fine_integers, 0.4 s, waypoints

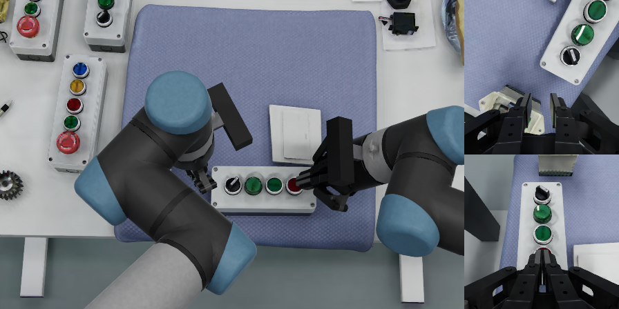R 435 -135 158, -1 57 -82, 100 0 -1, 1. L 450 45 183, 0 -1 -100, -88 -47 0, 22. Camera 151 -19 1274, 28 0 -96, 1 -100 0
43514,-13486,15803,-18706,-18674,-5787,133,45009,4499,18323,26870,-16169,100,2197

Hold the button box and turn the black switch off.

43601,-13502,16012,-18713,-18720,-5819,0,43466,-1655,18445,29535,-10671,66,2212
